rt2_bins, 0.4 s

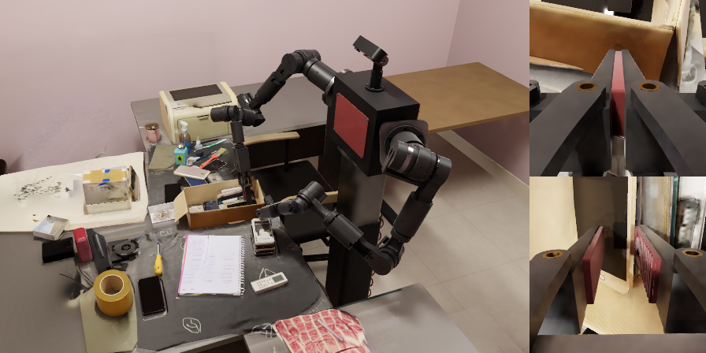R 372 -141 56, 1 43 -90, 1 -90 -43, 24. L 361 -41 63, 13 -77 -62, -99 -15 -1, 0. Camera 869 1408 1282, -29 -77 -56, -94 35 0

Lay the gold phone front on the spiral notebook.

0 129 132 136 141 128 128 178 128 128 128 128 128 128 255
